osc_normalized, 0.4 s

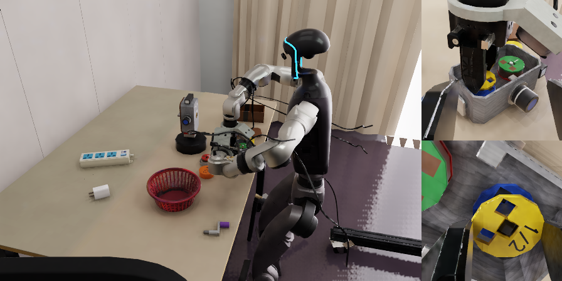R 261 40 46, 0 0 -100, 18 98 0, 39. L 229 154 136, 14 -98 -16, -99 -15 5, 53. Camera -97 1120 756, 32 -80 -51, -93 -37 0

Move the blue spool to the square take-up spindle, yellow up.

[-0.002, 0.000, -0.001, -0.004, 0.001, 0.002, -0.32, 0.000, 0.000, 0.000, 0.000, 0.000, 0.000, -0.31]
